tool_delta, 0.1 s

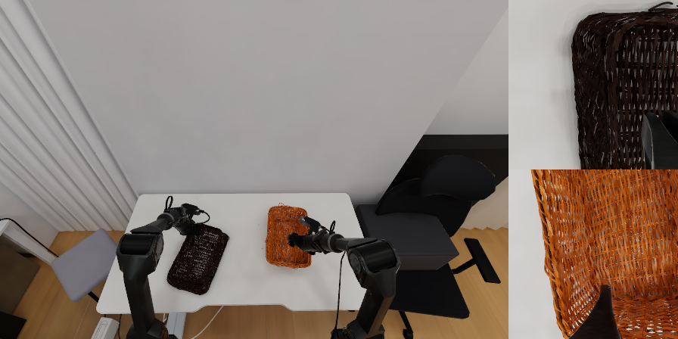R 193 956 462, -25 89 38, 91 35 -22, 62. L -263 968 516, 7 98 19, 95 0 -32, 7. Camera 1105, 1 73 68, 100 -1 0

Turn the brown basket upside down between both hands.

R503548491502491487499 L500500500500500500499
